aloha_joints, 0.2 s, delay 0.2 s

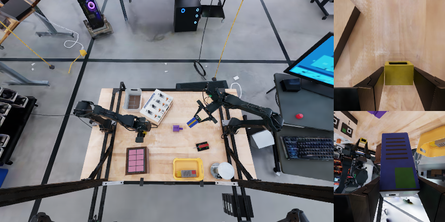R joints -32 59 42 -34 -56 126, 16 -178 225, -50 74 -44, -77 -61 -16, 44. L joints -5 85 42 -33 -2 -4, -27 185 46, 1 -25 -97, -100 2 -2, 35. Camera -296 20 1054, 40 0 -91, 1 -100 0
[-0.095, 1.489, 0.731, -0.568, -0.043, -0.068, 0.44, -0.566, 1.036, 0.741, -0.585, -0.971, 2.206, 0.55]

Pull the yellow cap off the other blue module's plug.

[-0.093, 1.469, 0.718, -0.587, -0.035, -0.073, 0.26, -0.566, 1.036, 0.741, -0.583, -0.971, 2.206, 0.37]
